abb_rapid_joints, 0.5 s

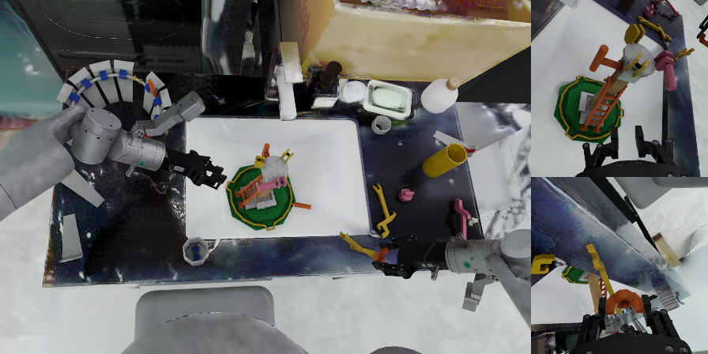R joints 42 117 -74 -114 -122 -10 -58, 219 -358 95, 12 56 -82, -81 53 25, 41. L joints -71 40 95 -85 -82 29 -38, 404 -20 70, -9 -84 -53, -82 -24 51, 20. Camera 138 10 881, 30 -15 -94, -5 -99 15
T_ROB_R: MoveAbsJ [41.8,117.5,-73.8,-114.2,-122.1,-9.7,-57.7], vmax, fine, tool0;
T_ROB_R: g_MoveTo 41.2;
T_ROB_L: MoveAbsJ [-71.5,39.9,94.5,-84.5,-81.6,29.2,-38.5], vmax, fine, tool0;
T_ROB_L: g_MoveTo 20.4;

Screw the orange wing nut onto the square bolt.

T_ROB_R: MoveAbsJ [43.0,111.9,-83.8,-113.8,-100.4,-2.4,-65.5], vmax, fine, tool0;
T_ROB_R: g_MoveTo 0.0;
T_ROB_L: MoveAbsJ [-82.4,20.4,99.0,-65.7,-56.9,24.4,-56.6], vmax, fine, tool0;
T_ROB_L: g_MoveTo 20.9;
